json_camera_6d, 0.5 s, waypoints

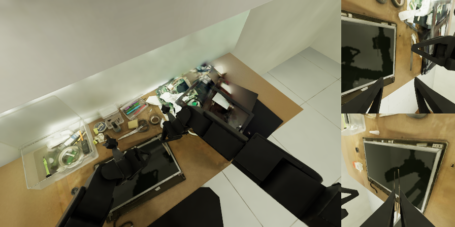R -28 107 610, -59 62 51, 64 -1 76, 7. L -92 158 532, 48 -5 88, 64 -66 -38, 47. Base. Camera 694, 0 -50 -86
{"right": {"position": [-0.028, 0.107, 0.610], "rotation": [-0.483, -0.783, 0.393, 0.644, -0.013, 0.765], "gripper": 0.007}, "left": {"position": [-0.092, 0.158, 0.532], "rotation": [-0.603, -0.745, 0.285, 0.641, -0.665, -0.384], "gripper": 0.047}, "base": [0.000, 0.000, 0.000]}

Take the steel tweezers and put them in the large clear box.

{"right": {"position": [-0.044, 0.111, 0.605], "rotation": [-0.465, -0.785, 0.408, 0.604, 0.055, 0.795], "gripper": 0.000}, "left": {"position": [-0.050, 0.151, 0.564], "rotation": [-0.609, -0.742, 0.281, 0.617, -0.666, -0.420], "gripper": 0.048}, "base": [0.000, 0.000, 0.001]}
